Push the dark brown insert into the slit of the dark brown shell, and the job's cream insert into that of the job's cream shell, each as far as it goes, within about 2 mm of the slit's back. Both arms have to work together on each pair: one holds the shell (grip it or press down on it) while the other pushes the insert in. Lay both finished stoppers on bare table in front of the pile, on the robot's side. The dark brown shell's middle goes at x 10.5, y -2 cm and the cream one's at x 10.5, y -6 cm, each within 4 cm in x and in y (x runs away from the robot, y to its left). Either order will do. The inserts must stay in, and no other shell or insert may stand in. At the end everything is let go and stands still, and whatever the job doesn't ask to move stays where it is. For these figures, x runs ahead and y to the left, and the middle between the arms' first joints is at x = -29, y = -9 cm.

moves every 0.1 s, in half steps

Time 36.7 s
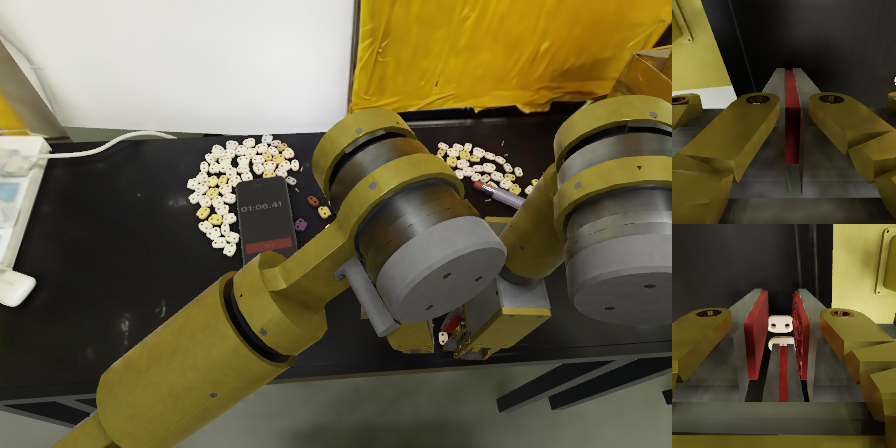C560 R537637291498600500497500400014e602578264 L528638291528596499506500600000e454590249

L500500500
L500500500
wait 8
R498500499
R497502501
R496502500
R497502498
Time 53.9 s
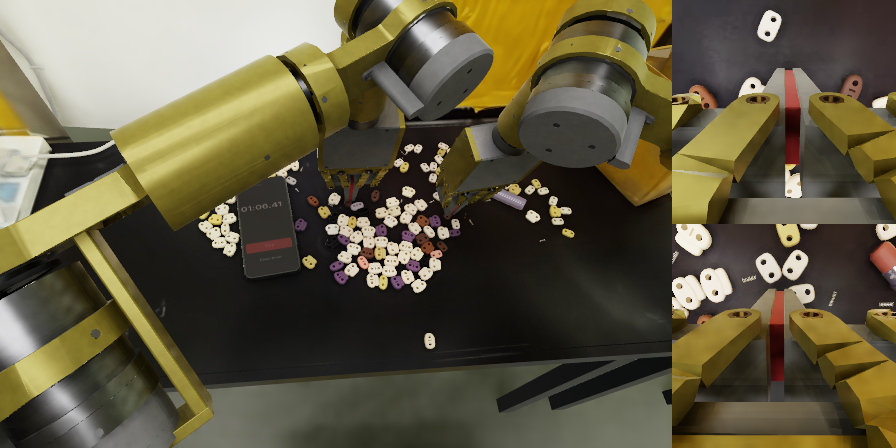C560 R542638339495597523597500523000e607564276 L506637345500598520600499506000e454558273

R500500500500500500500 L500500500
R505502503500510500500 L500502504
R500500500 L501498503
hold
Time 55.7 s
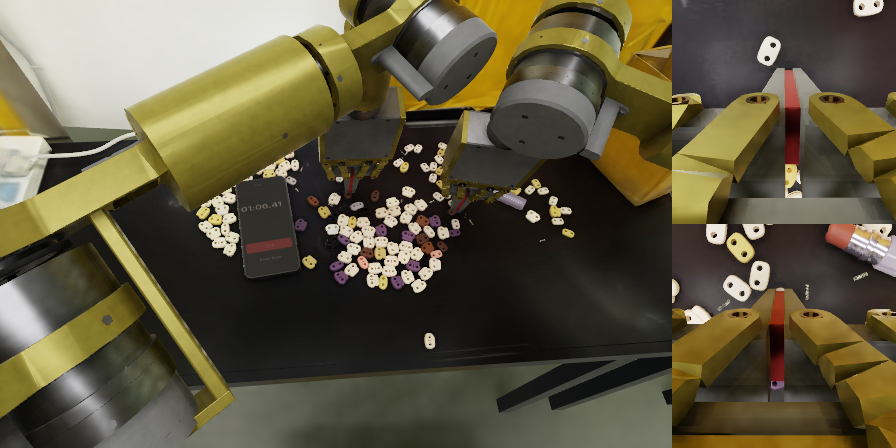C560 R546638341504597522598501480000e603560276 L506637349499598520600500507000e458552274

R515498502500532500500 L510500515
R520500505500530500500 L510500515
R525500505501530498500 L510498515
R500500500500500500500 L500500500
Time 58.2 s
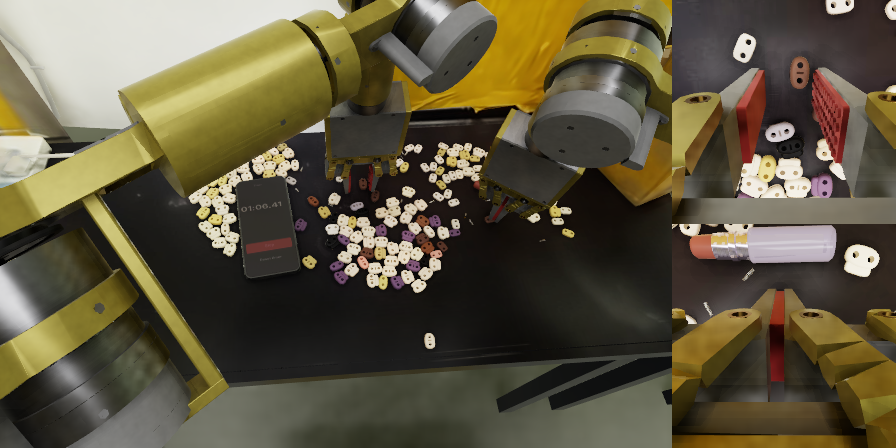C560 R560637336512597520584500447000e610564277 L510636348504598518600495507028e458551274

R503496495
R500490500
R500488500
R500490500
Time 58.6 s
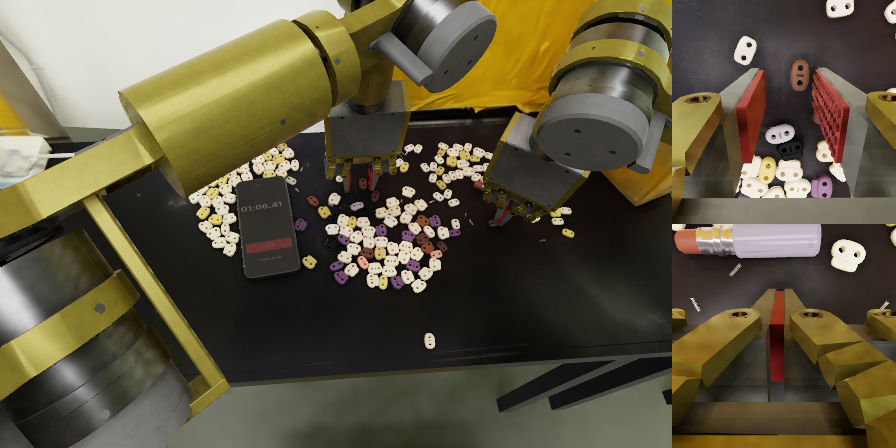C560 R561637335513597519584499446000e611565277 L510636348504598519600495507028e458551274

R499492502
R499492502
R500494500497470494534
R498498499493440489534
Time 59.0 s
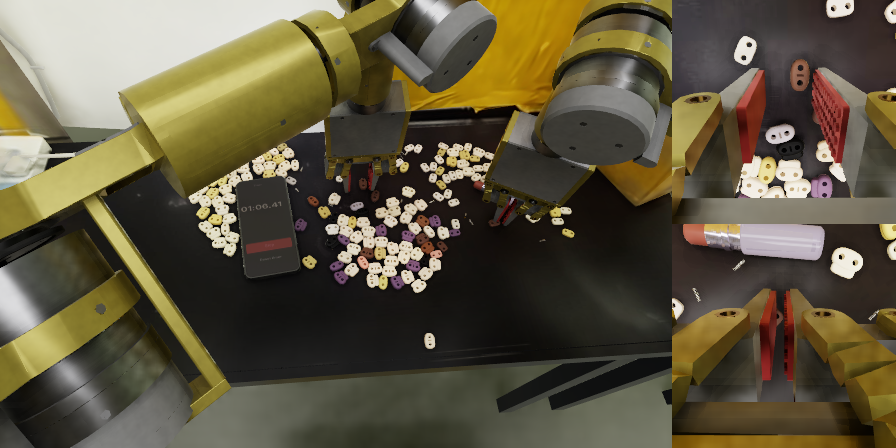C560 R561636335513597518589497455005e611564277 L510636348504598519600495507028e458551274

R502500501493434487529
R502500501493432487510e503498502
R502500501492432486500e500498500
R498500499492434486500
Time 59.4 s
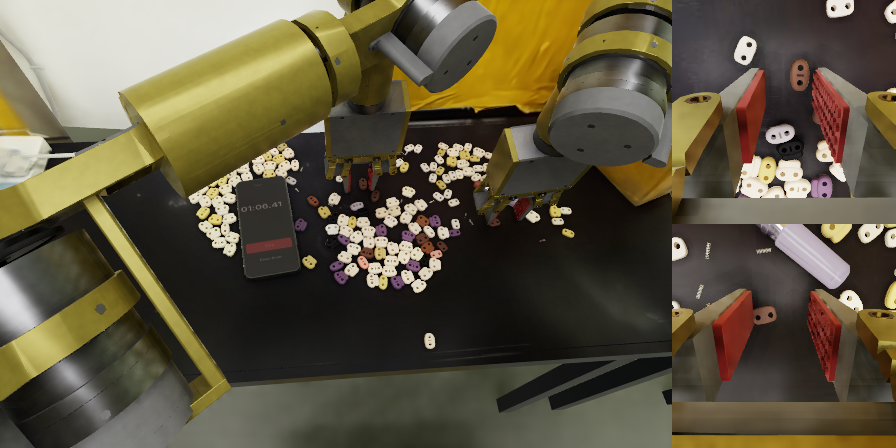C560 R561636335512597519598485514033e613562279 L510636348504598519600495507028e458551274

R497500501489460496500
R496500502485488506500
R494500503487494507500e491492500
R495500502490494506500e489494499
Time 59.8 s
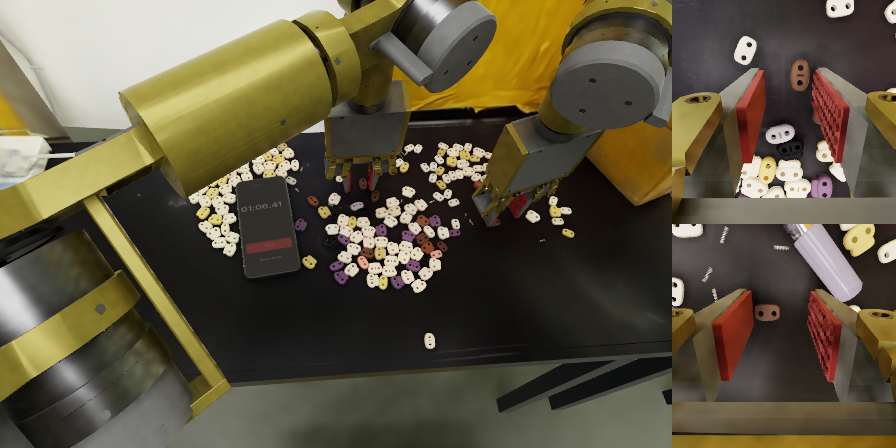C560 R560636335509599512595488529033e612559280 L510636348504598519600495507028e458551274

R495500497493496505500
R498500499492496502500
R495502502488494505500
R495500502490494506500
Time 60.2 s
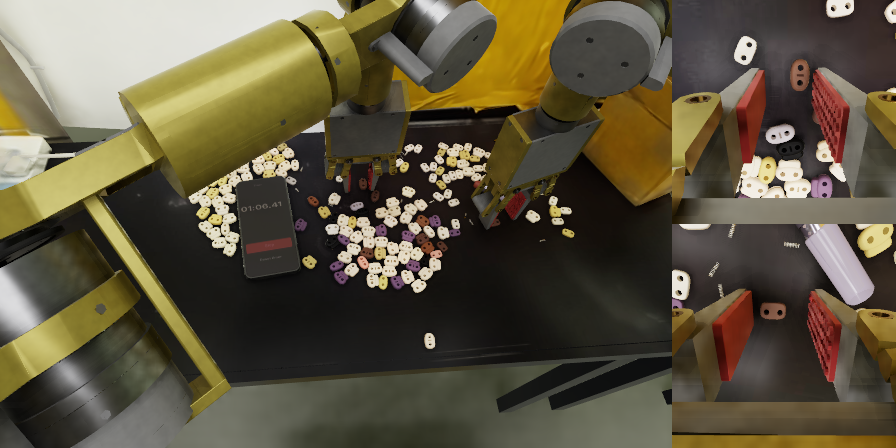C560 R560637335505600505594493533033e611556281 L510636348504598519600495507028e458551274

R495498502490496506500
R495500502488496505500
R497498501494496503500
R498500499
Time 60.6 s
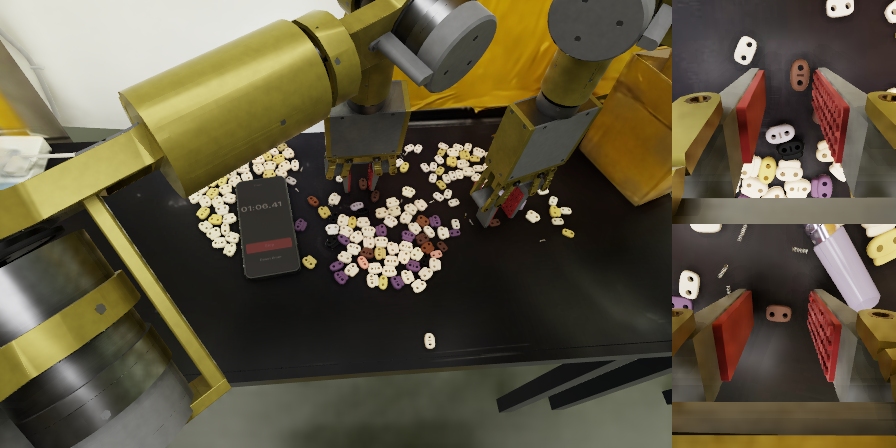C560 R559636335502600498593499537033e608551282 L510636348504598519600495507028e458551274

R498504499
R500504500e506492506
R500504500e508490507
R504502505
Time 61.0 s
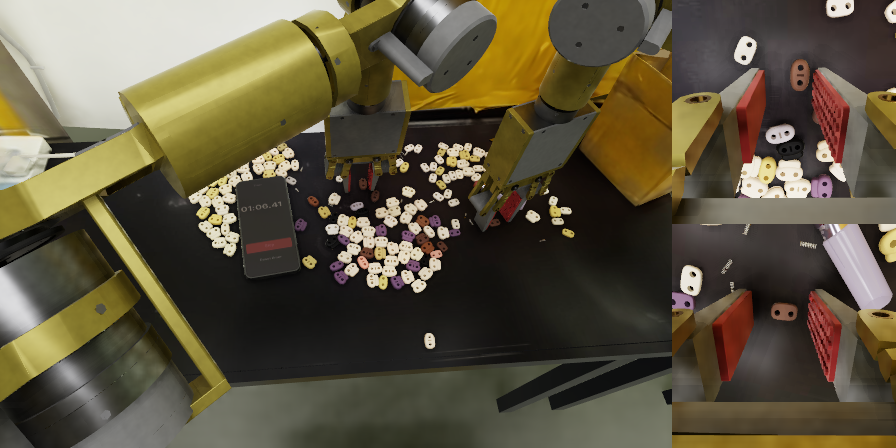C560 R558638334501600497593500537033e609551282 L510636348504598519600495507028e458551274

hold
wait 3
L503498506503502499500e504496500
L512496520506506501500e516488500
L513496521505506503500e523482499
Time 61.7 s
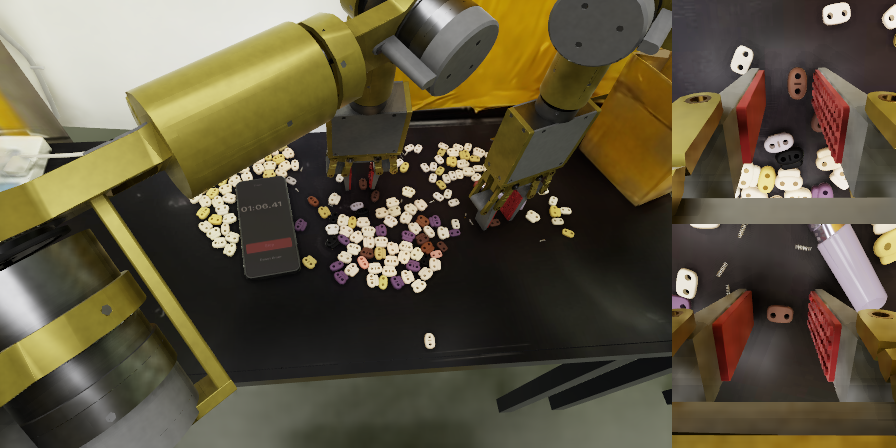C560 R559638335501600498593500537033e609550282 L510636350503598520600496504028e459550274

L505498507e513490498
hold
hold
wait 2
L499502502500500500492
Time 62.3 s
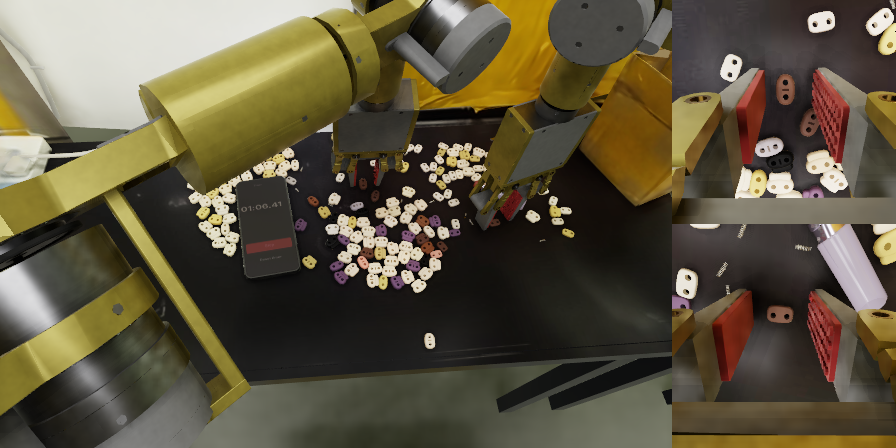C560 R559638335501600498593500537033e609550282 L512636351503598521600496503027e461549274

L499504502500500500492
L498504499500500500494
L498506499
L497506501
